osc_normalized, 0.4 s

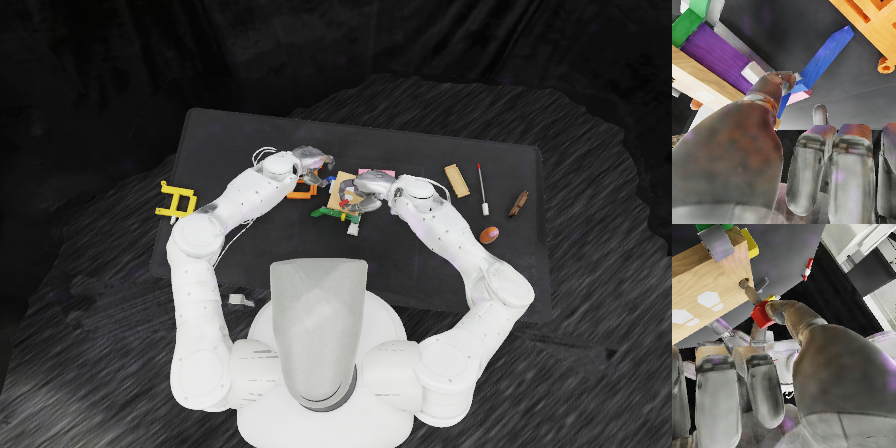R 457 -35 156, -24 65 -73, -92 -39 -5, 8, tips -39 -87 193, -39 -101 194, -24 -78 98, -3 -82 92, 18 -87 80. L 576 20 83, -4 -34 -94, 97 -24 5, 36, tips -46 71 198, -46 117 198, -25 75 101, -5 78 96, 15 80 86. Camera 42 -27 1288, 30 1 -96, 2 -100 -1

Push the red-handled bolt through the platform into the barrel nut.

[0.000, -0.018, 0.000, 0.026, 0.006, 0.087, 1.00, 0.000, 0.000, 0.000, 0.000, 0.000, 0.000, 0.000, 0.000, 0.000, 0.000, 0.000, 0.000, 0.000, 0.000, 0.000, 0.000, 0.000, 0.000, 0.000, 0.000, 0.000, 0.26, 0.000, 0.000, 0.000, 0.000, 0.000, 0.000, 0.000, 0.000, 0.000, 0.000, 0.000, 0.000, 0.000, 0.000, 0.000]
